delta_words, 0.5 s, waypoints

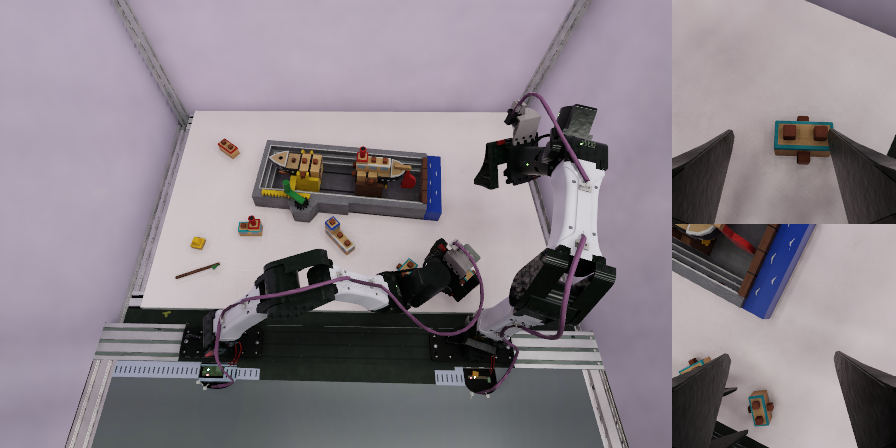R 360 702 515, -38 70 60, 91 17 37, 86. L 301 854 346, 81 21 55, 56 0 -83, 78. Camera 935, -1 88 48, 100 2 0

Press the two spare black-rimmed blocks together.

R right 65 up 22 near 105 tipnear 14 cw 39 tipright 6 open 1 L tipaway 0 open 1
